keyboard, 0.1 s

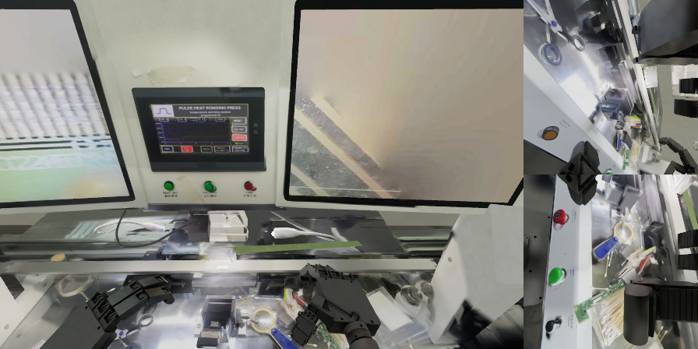R 111 570 339, -43 90 6, -46 -16 -87, 124, tips -60 -28 152, -102 -169 146, -78 -190 142, -6 -90 64. L -254 562 289, 52 82 23, 19 -37 91, 122, tips -61 50 146, -91 187 128, -71 215 121, -11 105 32. Base. Camera 743, 0 50 87, 100 0 0

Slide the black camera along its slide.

L> z2 B 5 0 0.0
